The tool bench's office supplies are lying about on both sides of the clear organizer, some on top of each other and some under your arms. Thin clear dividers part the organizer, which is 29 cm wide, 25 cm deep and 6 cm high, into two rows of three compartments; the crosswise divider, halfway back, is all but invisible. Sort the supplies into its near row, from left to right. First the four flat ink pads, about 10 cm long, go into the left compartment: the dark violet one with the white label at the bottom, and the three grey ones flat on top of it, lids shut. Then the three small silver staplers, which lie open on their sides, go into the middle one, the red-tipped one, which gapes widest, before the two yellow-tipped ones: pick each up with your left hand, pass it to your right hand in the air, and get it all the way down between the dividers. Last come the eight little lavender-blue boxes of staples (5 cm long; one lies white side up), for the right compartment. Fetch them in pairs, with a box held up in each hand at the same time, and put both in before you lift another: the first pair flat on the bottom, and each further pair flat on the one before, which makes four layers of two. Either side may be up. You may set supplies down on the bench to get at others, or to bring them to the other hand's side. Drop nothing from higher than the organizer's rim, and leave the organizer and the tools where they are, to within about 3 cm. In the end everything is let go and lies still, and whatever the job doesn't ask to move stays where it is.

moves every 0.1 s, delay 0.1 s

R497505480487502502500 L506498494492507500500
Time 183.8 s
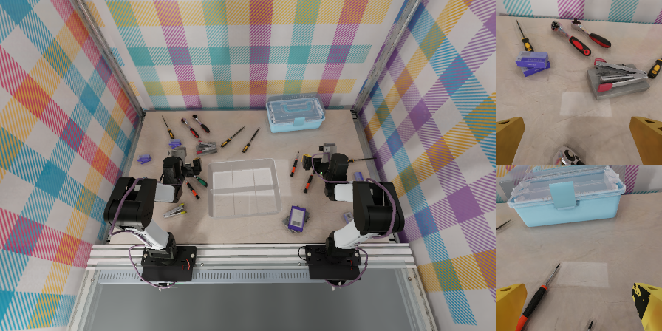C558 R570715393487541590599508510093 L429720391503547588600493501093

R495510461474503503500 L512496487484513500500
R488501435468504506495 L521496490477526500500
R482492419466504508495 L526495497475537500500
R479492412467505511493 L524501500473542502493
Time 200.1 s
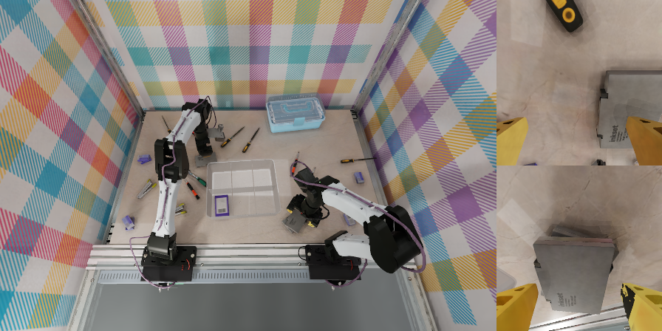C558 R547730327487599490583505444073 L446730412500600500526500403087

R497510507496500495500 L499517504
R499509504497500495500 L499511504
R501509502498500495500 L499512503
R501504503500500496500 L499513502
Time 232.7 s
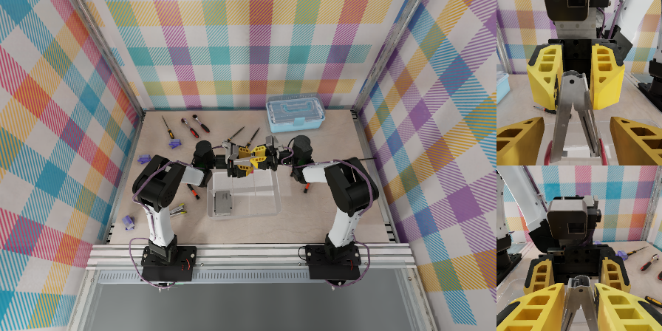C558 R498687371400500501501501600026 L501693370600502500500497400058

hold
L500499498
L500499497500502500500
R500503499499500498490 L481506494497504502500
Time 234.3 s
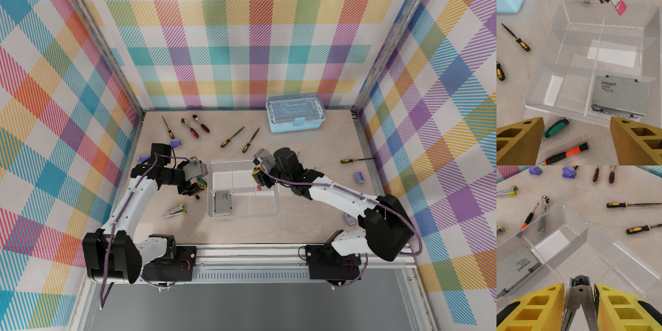C558 R502698362438563547564507576026 L452697351559576528531511405058

R511527480470541478490 L417546453485487547500
R508533477468541481490 L423542459487488541500
R504531475467540484490 L429537465489489537500
R497531476468537489490 L448530474490491527500
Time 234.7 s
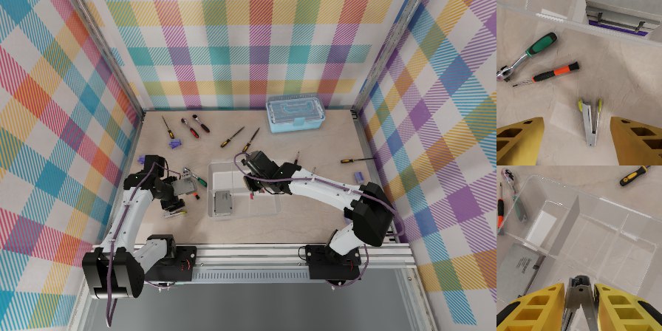C558 R497704356466584542587511548026 L430709340519595524537516408058

R493530477468534492490 L464525481492492518500
R495525485477525493490 L478516487495494511500
R496519490484516495490 L485510491497496507500
R502511491490508496490 L489506494498497505500
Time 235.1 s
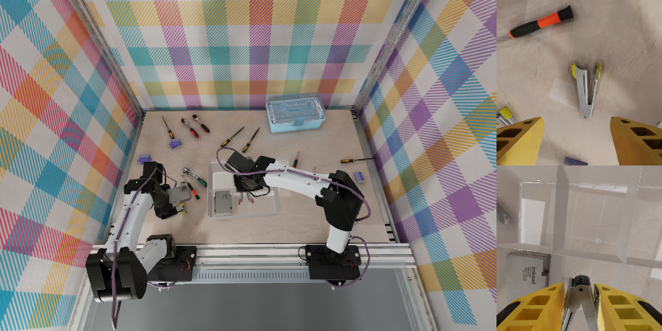C558 R491712354481594528597514517026 L422715335502598518539516409058

R505505492493504497490 L491505495499497504500
R507503491494502497490 L492505495499497503500
R507503491494501497490 L492505495499498503500
R506503492495500496490 L494504496499498503500
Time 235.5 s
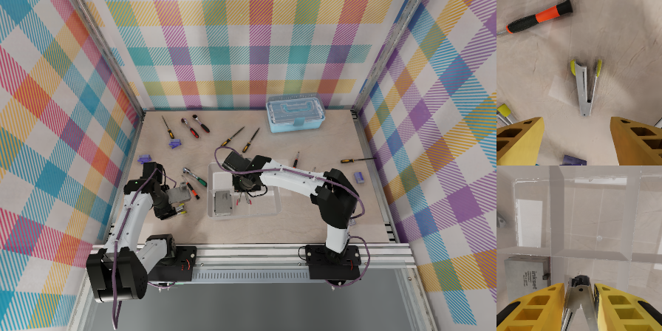C558 R490713353483595526598515512026 L421716334501598518540516410058

R506503493496500497490 L496502498
R505503495497500497490 L498501500
R503503496
R502502498
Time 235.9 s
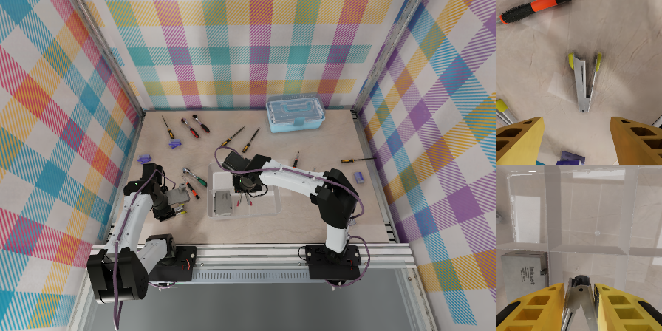C558 R491713352485596523599513511026 L419716333498599517540516410058

hold
hold
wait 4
R499511499499499499490 L502508510503501500500
R500522497498499498490 L503515520507502500500
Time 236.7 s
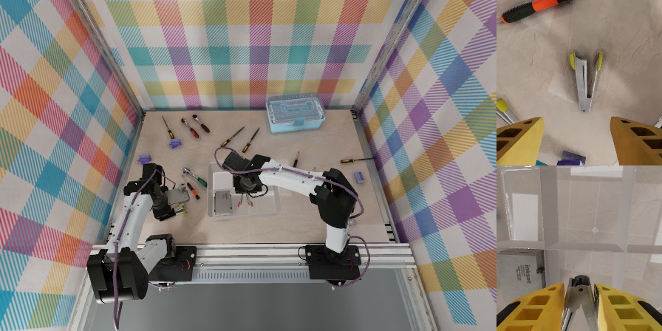C558 R491714352486597522599512511026 L419717334498598518540517410058

R500529496497499496490 L504527519505502500500
R500532496497499496490 L506534515503502499500
R500530498497499496490 L505530510497502499500
R500528500497500497490 L503523507494501499500
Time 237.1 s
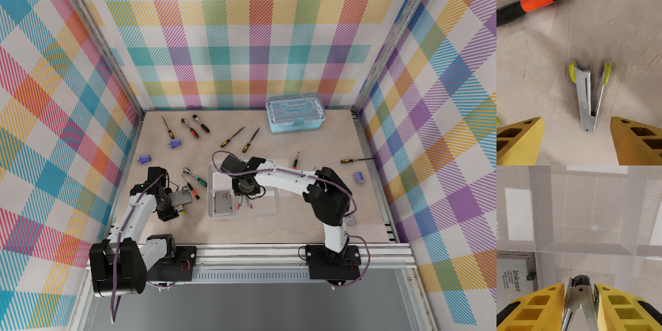C558 R491721351490598519599508511026 L420727336498599517538516409058

R499524502498500497490 L502516507492500499500
R498521503 L501513503491500499500
R499521502498500497490 L501512498489500499500
R500521502497500497490 L500510495489500499500
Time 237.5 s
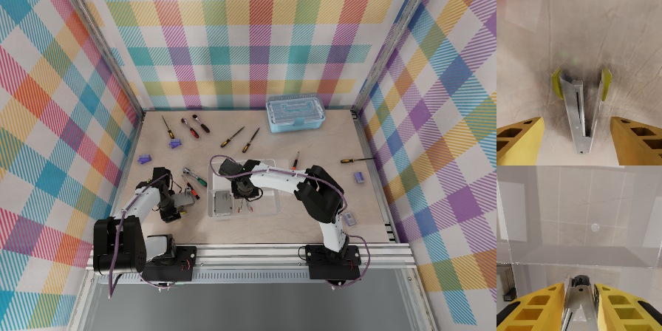C558 R491727351494599516599504511026 L420733335499600507538507408058

R502521500497500495490 L500504498492500499500
R504520498496500495490 L500499502496500500500
R503512499498500497490 L501498503
R502506500 L500498502
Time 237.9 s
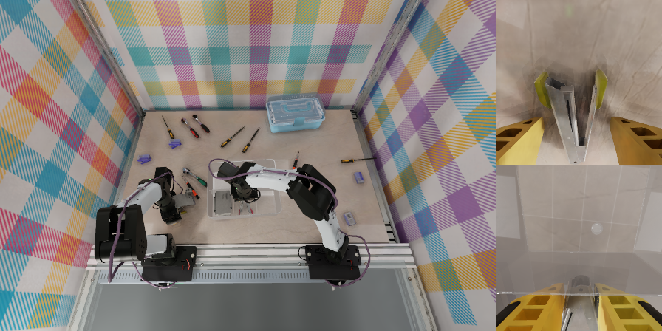C558 R491733350499599513599500511026 L420735334499600500538500408058

R502504500 L500498502
R502504500 L500498502
R502504500 L500498502
R502504500 L500498500
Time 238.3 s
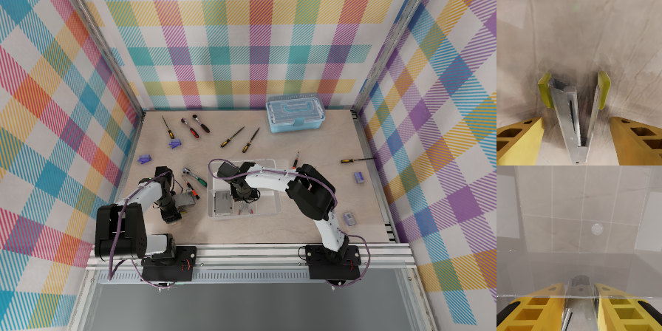C558 R491733350499599513599500511026 L420735335499600499538500408058

R502504500 L501498499
R502504500 L501499497
R502504500 L501499497
R502504500 L501500497
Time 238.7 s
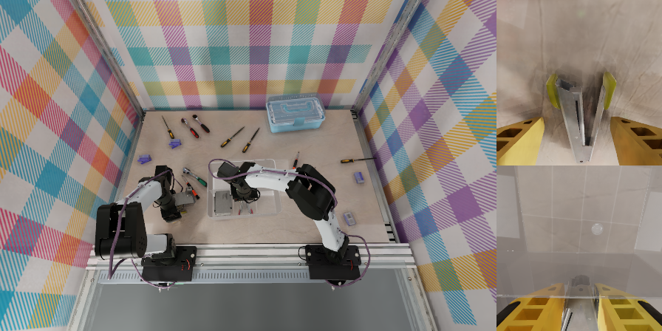C558 R491733350499599513599500511026 L420735335499600500539500408058

R502504500 L501500497
R502504500 L500500498
R501504499
R501503499
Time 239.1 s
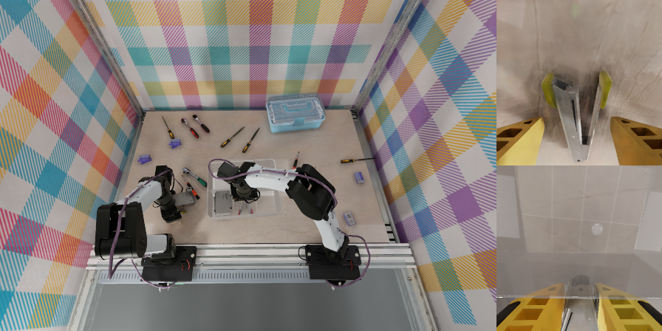C558 R491733350499599513599500511026 L420735335499600499539499408058

R501503499
R502503499
R501503499
R502503499
R502502499
R502501499
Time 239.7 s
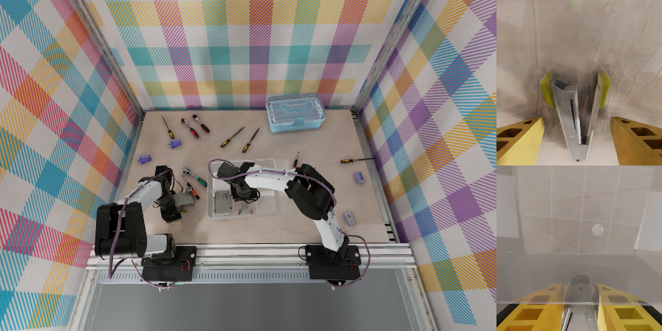C558 R491734350499599512599499511026 L420735334499600498539499408058

hold
hold
hold
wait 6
R500497500
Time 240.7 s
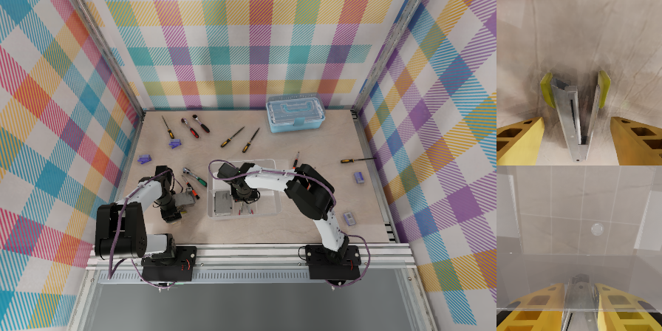C558 R491735350500599512599499511026 L420735335499600498539499408058

R499496501
R499496501
R499496501500500500514 L500500500500500500460
R499496502500500500507 L500500500500500500460
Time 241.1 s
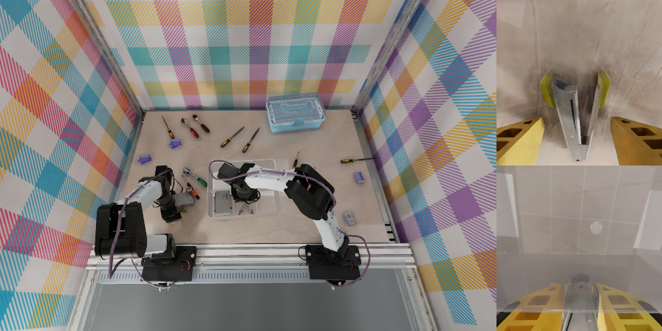C558 R492735350500599512599499511028 L420735334499600498539499408040

R499497501 L500500500500500500469
R499497501 L500500500500500500489
R498497501 L500500500500500500491
R498496502 L500500500500500500492
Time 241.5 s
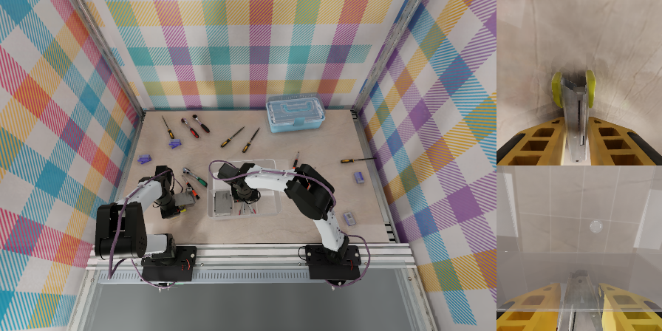C558 R492735349500599511599499511032 L420735334499600498539499408017

R498496502 L500500500500500500492
R498497501
R500499500
R504480498502500501500 L501500497499500500490
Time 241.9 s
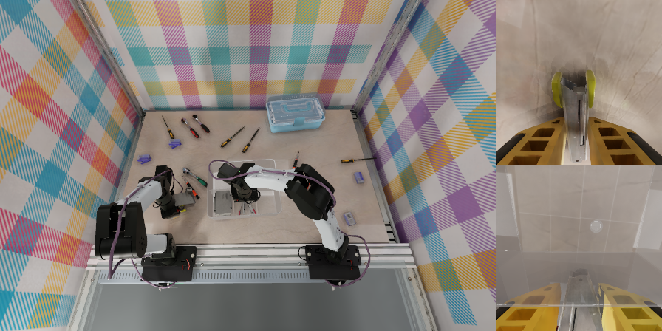C558 R492735350500599511599499511032 L420735334499600498539499408017

R508461497503499502500 L501500494497500499490
R507432504511494507500 L503485486498500498490
R505406512519489511500 L505469479
R508406522530478515500 L518446487507501490490
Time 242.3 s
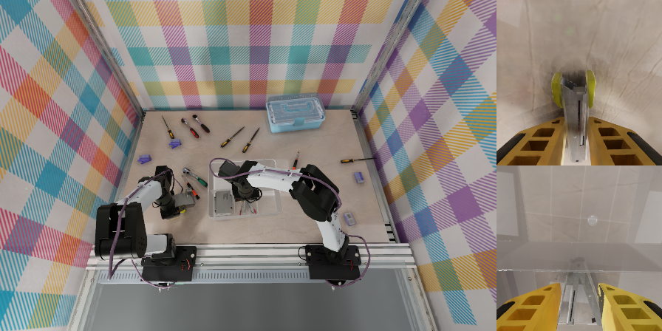C558 R493726349497599513599501514032 L420733333499600497539497408017

R512420530538469515500 L531430498513501483490
R518447527540462514500 L550430512515503472490
R517464526539459515500 L565437520513506464490
R513468525540458520506 L575452528510509458490
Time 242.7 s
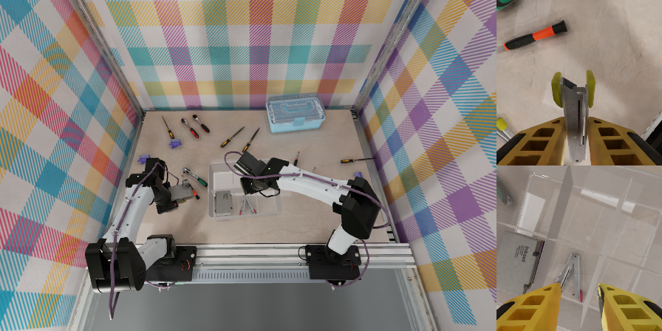C558 R501705352474589537587506548032 L429710338516597516536510407017

R506462523540456526506 L580459535510511455490
R499456519541454532506 L582462538509513454490
R493452516542453537500 L583459543512514453490
R489456512540452539500 L582456545514515452490
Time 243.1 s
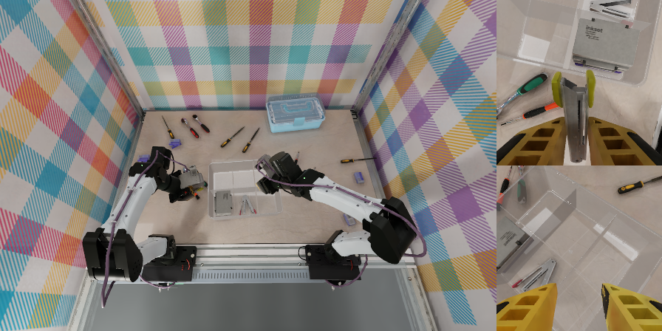C558 R510703357448573544568504574039 L447703345548587515530500404017

R489459508538452541500 L581455544515515451490
R489459505536453543500 L580456542516516450490
R491463502534454543500 L579455539517516450490
R491466502528457540506 L576454533517517450490
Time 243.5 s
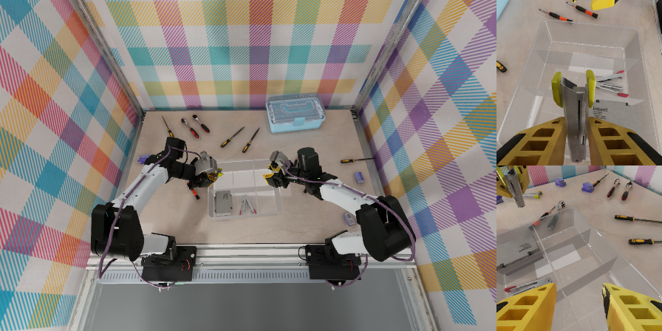C558 R512702365411536530534505594040 L471696359582556513517498401017

R493466502525461537506 L572455525517518450490
R494479504515471529500 L567459520514517453490
R495490510507481521500 L566464515512517454490
R498489505506487514500 L562483513505515463490
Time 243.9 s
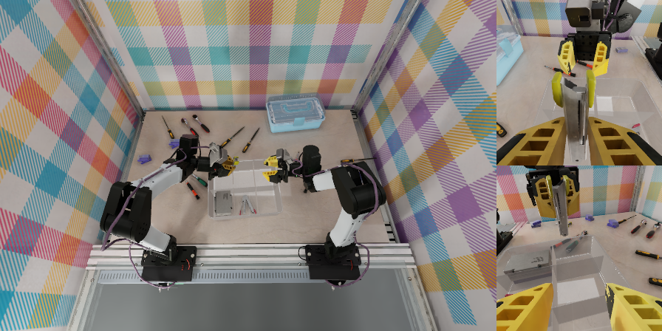C558 R511704370401510510511506599046 L485693366595530510511499401017

R501483497507492509500 L558501511499513470490
R502475493509494507500 L545501504499511476490
R502478495509496505500 L532497497501509481490
R502483496507497503500 L518484493505507485490
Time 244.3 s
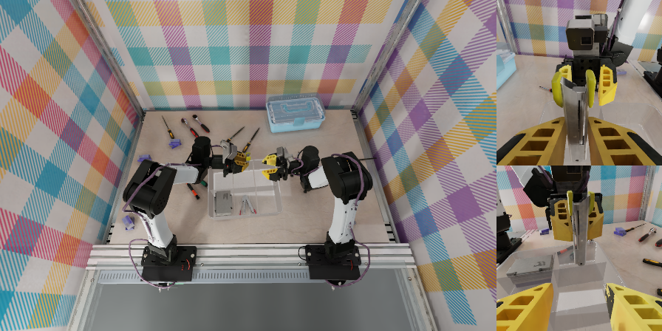C558 R510704371400503504504507600046 L498699372599513504505490401017

R502486496506498503500 L506471492510505488490
R502488497506498502500 L502471492512505491490
R501489498506499502500 L501479491510505494490
R501492499504499501500 L501483491508505495490
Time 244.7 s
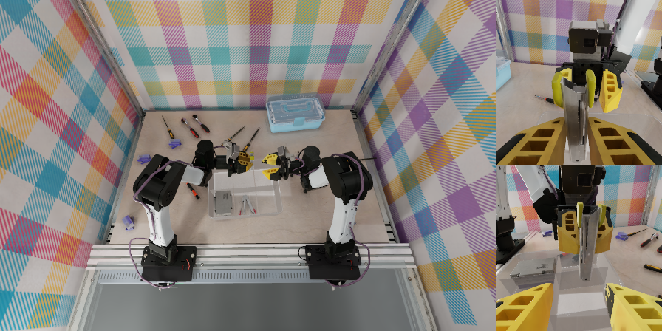C558 R510702370400501501501504600046 L501697372600506503503490401017

R500493499503500501500 L501485491508504496490
R500495500 L501486493508503496490
R500496500 L501488494507502497490
L501490495505502497490
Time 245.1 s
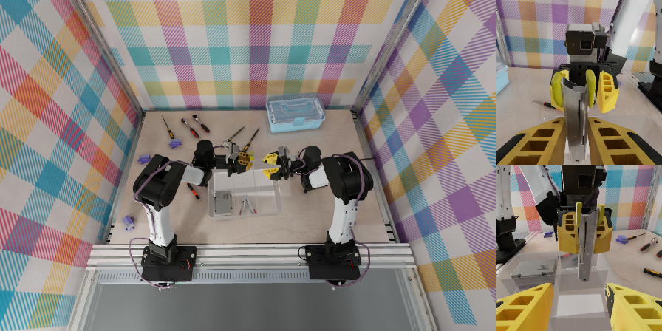C558 R510701370400500501501502600046 L501695371600504500501492400017

L500494496503501498490
L500496498
hold
hold
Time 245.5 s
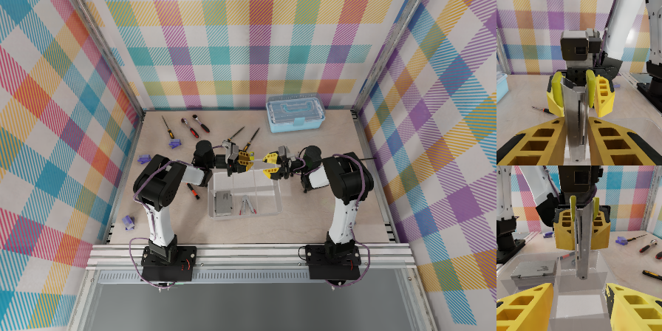C558 R510700370400500501501501600046 L501693370600501499499497400017

hold
hold
hold
hold
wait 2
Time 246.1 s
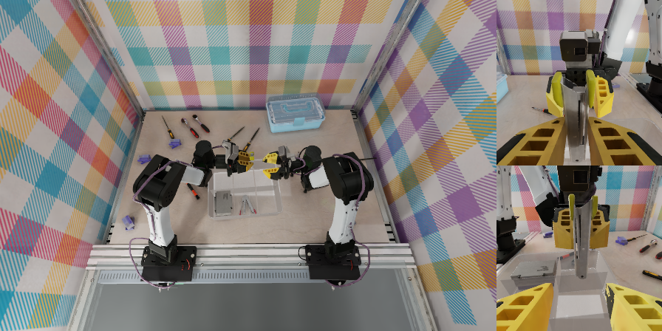C558 R510700370400500501501501600046 L501693370600501499499497400017

hold
R488504504500503500500
R476507508501505500500
R470509508500505499500
R467510507499503499500
R473511506499501499500
